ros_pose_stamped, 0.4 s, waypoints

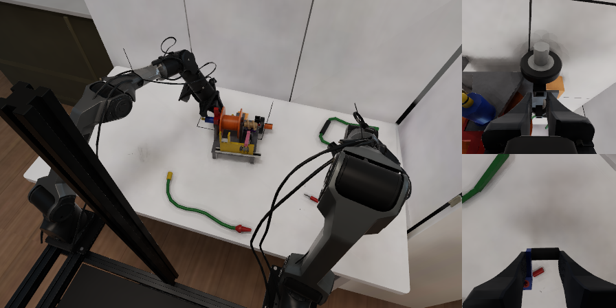R 326 -394 102, 18 -17 -97, -74 -67 -2, 42. L 484 39 87, 7 -50 -86, 99 13 1, 18. Camera -159 -195 799, 55 16 -82, 29 -96 0
right_pose: {position: {x: 0.3263, y: -0.3940, z: 0.1023}, orientation: {x: 0.907, y: -0.402, z: 0.119, w: 0.040}}
right_gripper: {position: 0.0419}
left_pose: {position: {x: 0.4839, y: 0.0390, z: 0.0866}, orientation: {x: 0.637, y: 0.725, z: -0.169, w: 0.198}}
left_gripper: {position: 0.0179}

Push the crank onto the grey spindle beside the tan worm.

right_pose: {position: {x: 0.3649, y: -0.3375, z: 0.1057}, orientation: {x: 0.945, y: -0.290, z: 0.146, w: 0.030}}
right_gripper: {position: 0.0000}
left_pose: {position: {x: 0.4838, y: 0.0385, z: 0.0817}, orientation: {x: 0.635, y: 0.728, z: -0.168, w: 0.196}}
left_gripper: {position: 0.0000}
